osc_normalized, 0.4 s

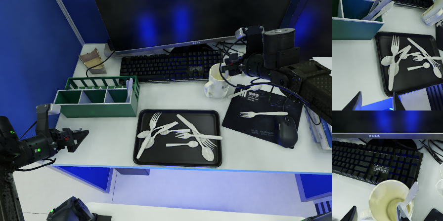R 464 -122 216, 70 44 -56, 38 -90 -23, 36. L 212 299 206, 62 -47 -63, -18 -87 47, 30. Camera -2 3 723, 49 11 -87, 7 -99 -9

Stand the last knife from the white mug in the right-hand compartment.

[0.034, -0.088, -0.052, -0.015, 0.020, -0.065, 0.19, 0.000, 0.000, 0.000, 0.000, 0.000, 0.000, 0.33]
